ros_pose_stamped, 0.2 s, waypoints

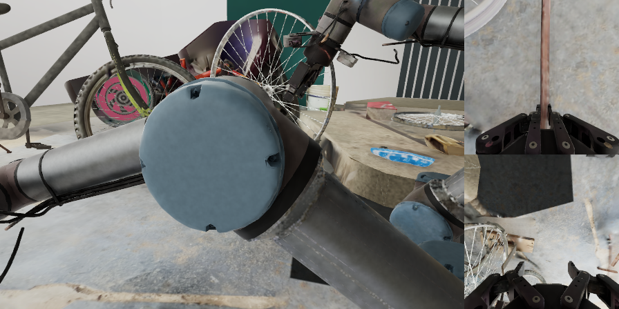R 379 -98 412, 47 2 -88, -3 100 1, 88. L 675 642 41, 0 0 -100, 72 69 0, 16. Camera 94 660 501, 51 -81 -30, -84 -54 0
right_pose: {position: {x: 0.3792, y: -0.0979, z: 0.4122}, orientation: {x: -0.014, y: 0.971, z: 0.007, w: 0.240}}
right_gripper: {position: 0.0876}
left_pose: {position: {x: 0.6749, y: 0.6418, z: 0.0411}, orientation: {x: 0.394, y: 0.919, z: 0.000, w: 0.001}}
left_gripper: {position: 0.0156}

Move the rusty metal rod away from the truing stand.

left_pose: {position: {x: 0.6699, y: 0.6464, z: 0.0138}, orientation: {x: 0.397, y: 0.918, z: -0.003, w: 0.002}}
left_gripper: {position: 0.0002}
